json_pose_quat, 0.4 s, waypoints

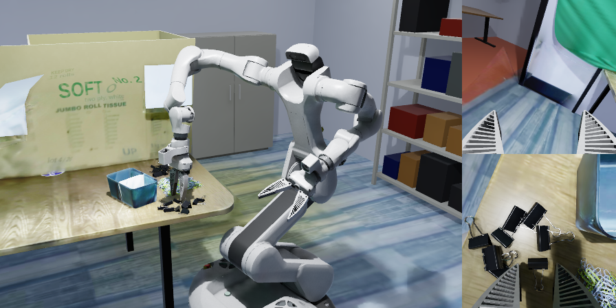R 290 -237 34, 10 2 -99, 14 -99 -1, 49. L 212 266 156, 93 2 -38, 14 -94 30, 119. Base. Camera 1108 1216 816, -56 -75 -34, -80 60 0
{"right": {"position": [0.290, -0.237, 0.034], "rotation": [0.006, -0.996, -0.070, -0.050], "gripper": 0.049}, "left": {"position": [0.212, 0.266, 0.156], "rotation": [0.087, 0.816, 0.147, 0.552], "gripper": 0.119}, "base": [0.000, 0.000, 0.000]}

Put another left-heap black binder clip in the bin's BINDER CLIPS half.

{"right": {"position": [0.292, -0.237, 0.022], "rotation": [0.004, -0.996, -0.072, -0.050], "gripper": 0.013}}
